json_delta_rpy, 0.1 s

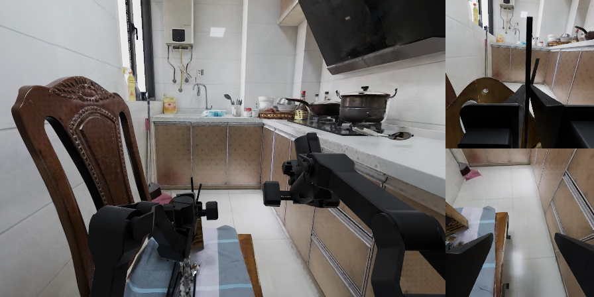R 357 -205 277, 76 0 -65, -2 -100 -2, 86. L 523 105 200, 100 1 9, 1 -100 5, 4. Camera -217 -6 555, 98 0 -21, 0 -100 0

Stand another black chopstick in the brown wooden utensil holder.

{"left": {"position": {"x": -0.1, "y": -0.1, "z": -1.0}, "grip": 0.00}}
